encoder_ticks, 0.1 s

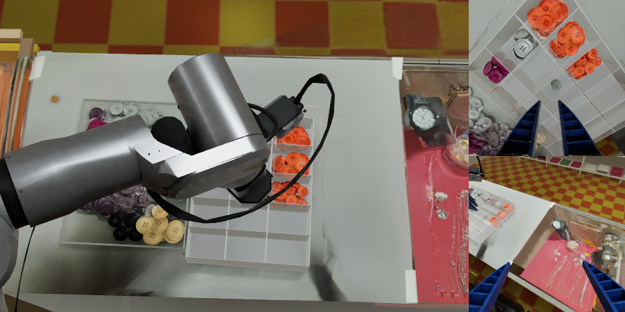R joints 57 -57 -93 -123 50 -76 61, 239 -410 223, 73 32 -61, 39 -92 -1, 102. L joints -120 42 -92 -86 -66 -74 -110, 396 -5 69, 9 -9 -99, -74 -67 -1, 25. Camera 126 19 888, 35 -2 -93, -6 -100 0
2692,1397,986,651,2617,1183,2748,102,687,2527,1004,1065,1292,1205,800,25

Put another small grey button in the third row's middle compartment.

2692,1397,986,651,2617,1183,2748,102,711,2572,1029,1065,1295,1177,1018,24
